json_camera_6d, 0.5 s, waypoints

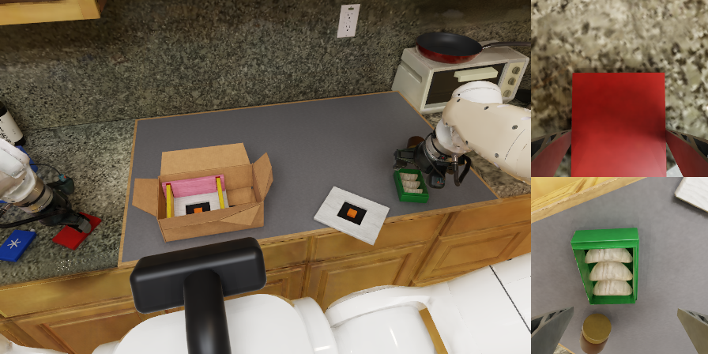R 377 -23 850, 7 30 95, -99 -10 10, 84. L -501 135 898, 10 53 84, 93 26 -27, 70. Camera 735, 0 -72 -69
{"right": {"position": [0.377, -0.023, 0.850], "rotation": [-0.128, 0.949, -0.288, -0.989, -0.102, 0.104], "gripper": 0.084}, "left": {"position": [-0.501, 0.135, 0.898], "rotation": [0.358, -0.807, 0.469, 0.929, 0.256, -0.268], "gripper": 0.070}}

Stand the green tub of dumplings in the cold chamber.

{"right": {"position": [0.397, -0.016, 0.852], "rotation": [-0.145, 0.927, -0.346, -0.987, -0.112, 0.113], "gripper": 0.085}, "left": {"position": [-0.501, 0.135, 0.898], "rotation": [0.358, -0.807, 0.469, 0.929, 0.256, -0.269], "gripper": 0.029}}
